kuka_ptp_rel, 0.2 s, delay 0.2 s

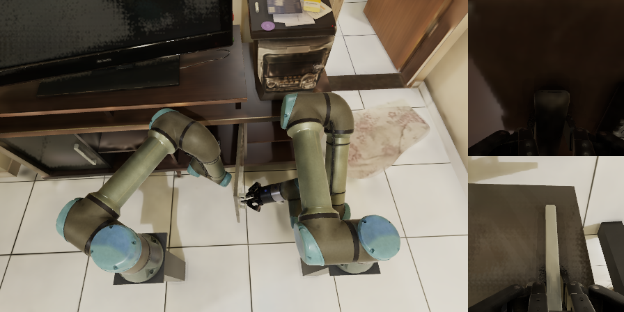R joints 90 -6 141 -233 -42 -79, 263 -14 226, 8 75 -66, -99 11 1, 17. L joints 57 5 78 -203 -72 -29, 692 165 20, 57 1 -82, -3 100 0, 35. Camera -129 24 1408, 46 0 -89, -4 -100 -2

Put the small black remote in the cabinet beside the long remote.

R: GRIP(0.0)
L: PTP_REL {A1 -0.85, A2 -3.37, A3 5.49, A4 -1.68, A5 0.53, A6 -0.73}
L: GRIP(62.5)
